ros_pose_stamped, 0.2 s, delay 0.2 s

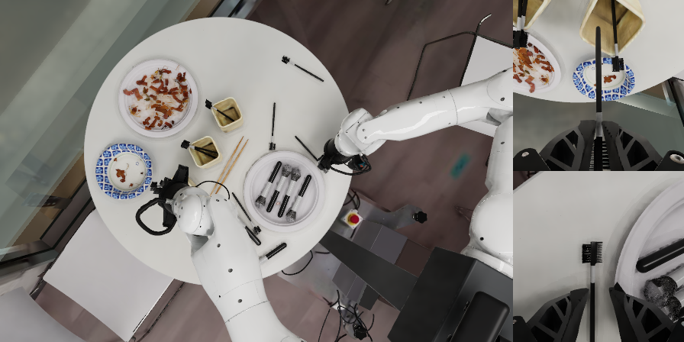R 316 -217 47, 9 26 -96, 30 91 28, 17. L 676 83 255, 62 6 -78, -22 97 -9, 4. Camera 457 -30 1112, 3 -5 -100, -87 -49 0
right_pose: {position: {x: 0.3161, y: -0.2170, z: 0.0471}, orientation: {x: 0.155, y: 0.978, z: 0.139, w: 0.024}}
right_gripper: {position: 0.0174}
left_pose: {position: {x: 0.6764, y: 0.0829, z: 0.2547}, orientation: {x: -0.119, y: 0.936, z: -0.008, w: 0.331}}
left_gripper: {position: 0.0041}

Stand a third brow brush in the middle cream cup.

right_pose: {position: {x: 0.3149, y: -0.2148, z: 0.0221}, orientation: {x: 0.157, y: 0.978, z: 0.138, w: 0.021}}
right_gripper: {position: 0.0169}
left_pose: {position: {x: 0.6760, y: 0.0826, z: 0.1900}, orientation: {x: -0.120, y: 0.936, z: -0.008, w: 0.330}}
left_gripper: {position: 0.0000}
